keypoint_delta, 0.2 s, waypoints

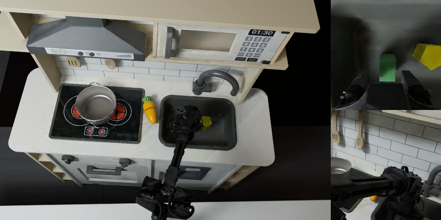R 105 860 342, 0 99 14, 100 0 -3, 50. Camera 843, 5 90 43, 100 -5 0

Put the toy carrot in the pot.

R501441484498499505507497511
